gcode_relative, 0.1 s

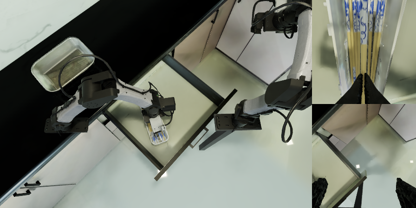R 277 -440 313, 45 2 -90, 0 -100 -2, 94. L 58 -2 -86, 0 2 -100, -33 94 1, 5. Camera -242 -26 894, 36 1 -93, -2 -100 -1

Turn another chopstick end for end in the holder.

T2 G91 G1 X0.5 Y-0.7 Z-2.7 A-0.2 B-0.1 C0.0 S3.6
